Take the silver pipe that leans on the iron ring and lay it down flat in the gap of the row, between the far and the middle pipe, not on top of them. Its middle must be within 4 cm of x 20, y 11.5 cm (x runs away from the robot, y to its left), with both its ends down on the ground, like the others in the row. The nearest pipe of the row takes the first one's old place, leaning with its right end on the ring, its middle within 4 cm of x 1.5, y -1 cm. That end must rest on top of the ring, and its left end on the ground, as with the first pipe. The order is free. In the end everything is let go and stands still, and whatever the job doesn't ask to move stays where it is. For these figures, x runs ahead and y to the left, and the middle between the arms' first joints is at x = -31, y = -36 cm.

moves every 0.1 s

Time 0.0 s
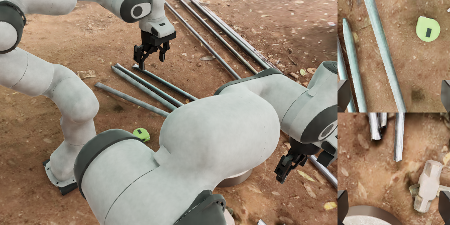C543 R582677373498600500422498437085e492590297 L485674493499600502423500436085e393590418

L497510504500498500500
L494520508499497499500
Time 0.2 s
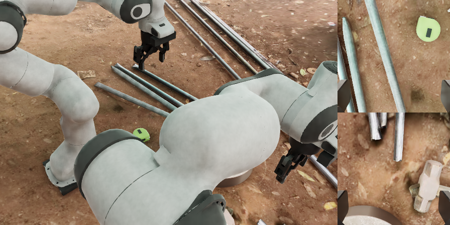C543 R582677373498600500422498437085e492590297 L485675493499600502423500436085e394590418

L490537516499495499488
L488545520499494498488
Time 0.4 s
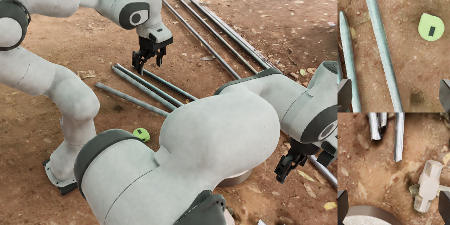C543 R582677373498600500422498437085e492590297 L483681496499600501426500433081e395589419

L487550522499493498483
L486550521498493498491
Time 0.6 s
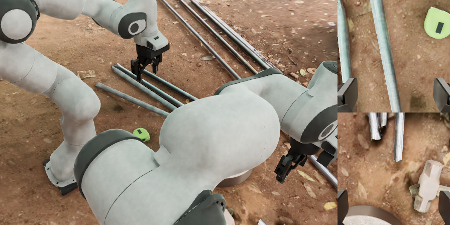C543 R582677373498600500422498437085e492590297 L479695501501600499431500428068e400586423

L486549522498493499485
L487549523499493499491
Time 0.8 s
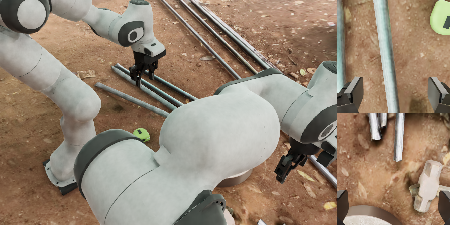C543 R582677373498600500422498437085e492590297 L476705506502600498435500424058e406584429

L488547522499494498487
L488546520499494498492
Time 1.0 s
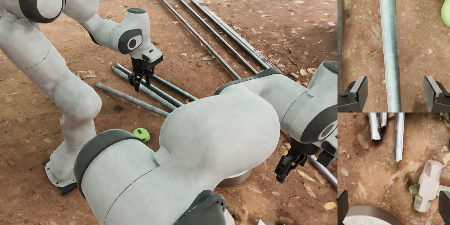C543 R582677373498600500422498437085e492590297 L473715510503600497438500421050e413582437

L491534515499495498491
L494524511500497499500
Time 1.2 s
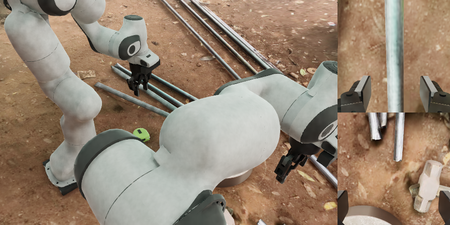C543 R582677373498600500422498437085e492590297 L471721513504600497441500419045e418582443

L498509504
L500503501
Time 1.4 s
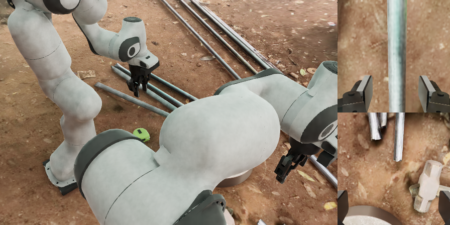C543 R582677373498600500422498437085e492590297 L471723514504600497441500419044e419582445

L501500500
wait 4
L498510501
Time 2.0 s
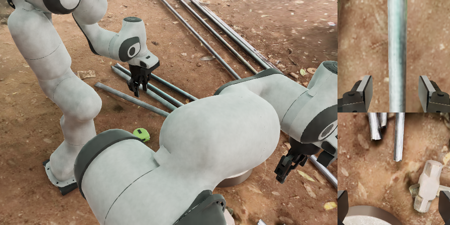C543 R582677373498600500422498437085e492590297 L471723514505600497441500419044e420582446

L496520502
L495528502
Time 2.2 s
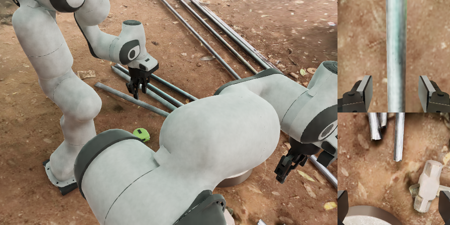C543 R582677373498600500422498437085e492590297 L470728514504600497441500419044e423582449

L497527502
L500522501
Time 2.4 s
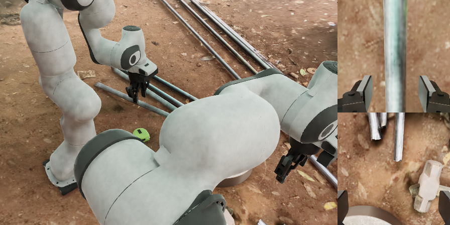C543 R582677373498600500422498437085e492590297 L469733514504600497441500419044e428583454

L501519501
L501514501
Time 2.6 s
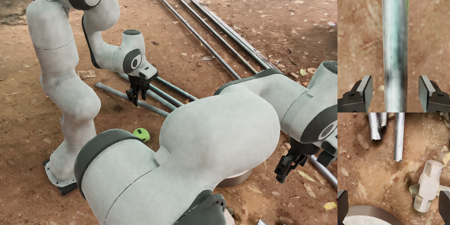C543 R582677373498600500422498437085e492590297 L469737514504600497441500419044e431584457

L501510501
L500505500500501500460
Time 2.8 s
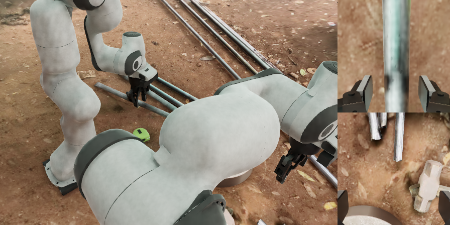C543 R582677373498600500422498437085e492590297 L469739514504600497441500419042e433585458

L501502500500501500460
L501501500500500500460
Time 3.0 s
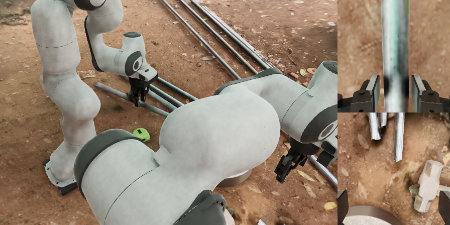C543 R582677373498600500422498437085e492590297 L469739514504600497441500419026e434585459

L501500500500500500469
L500501500500500500478
